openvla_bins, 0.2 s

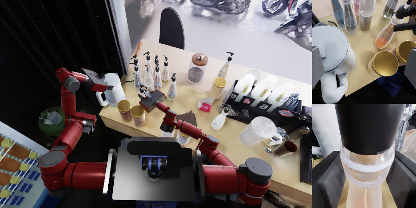R -88 -66 1225, -64 -43 63, 73 -59 34, 39. L -291 -123 1092, 51 6 86, 65 63 -43, 78. Camera 1232, 0 -51 -86

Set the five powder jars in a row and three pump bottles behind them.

128 130 132 129 128 128 62 128 128 128 128 128 128 255
